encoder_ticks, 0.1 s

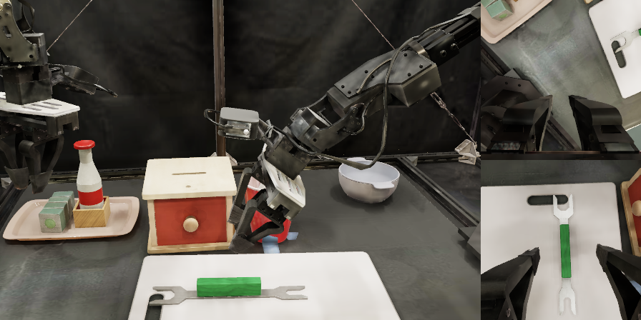R joints 4 6 25 -15 20 22, -20 13 111, 5 63 -78, 100 -8 -1, 62. L joints 4 -30 37 1 83 -52, 17 277 178, -1 1 -100, -56 -83 0, 20. Camera -585 74 441, 92 -11 -37, -12 -99 0
2091,2115,2336,1880,2280,2296,62,2091,1706,2471,2057,2993,1452,20

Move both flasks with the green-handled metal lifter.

2091,2113,2332,1879,2278,2297,62,2091,1706,2471,2057,2993,1452,20
